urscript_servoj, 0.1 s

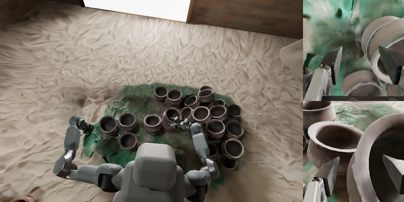R joints -37 61 5 65 12 -5 -54, 603 -112 273, 43 76 -49, 88 -46 6, 62. L joints 48 -24 -16 -68 -156 27 -73, 427 599 268, 15 -6 -99, 97 -20 16, 51. Camera -100 12 1626, 56 4 -83, 9 -100 1
servoj([-0.6500, 1.0581, 0.0801, 1.1425, 0.2037, -0.0924, -0.9346]) # right
rq_move(98) # right
servoj([0.8399, -0.4132, -0.2845, -1.1823, -2.7205, 0.4635, -1.2682]) # left
rq_move(126) # left

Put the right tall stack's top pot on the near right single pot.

servoj([-0.6423, 1.0730, 0.0737, 1.1226, 0.1958, -0.0851, -0.9254]) # right
rq_move(124) # left
